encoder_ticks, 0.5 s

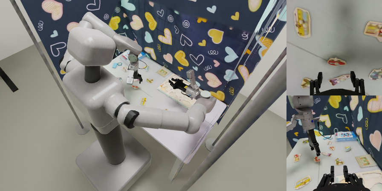R joints 68 43 -98 -56 82 -21 70, 487 -116 180, 4 98 -17, 100 -5 -7, 22. L joints -110 29 132 -102 -17 6 -56, 373 128 77, -1 0 -100, -56 83 0, 69. Camera -247 -557 1118, 43 42 -80, 70 -72 0
2827,2540,932,1414,2982,1805,2845,22,799,2374,3553,889,1853,2114,1409,69

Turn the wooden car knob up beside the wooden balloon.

2842,2538,902,1414,3000,1795,2843,22,836,2393,3526,903,1958,2010,1388,70
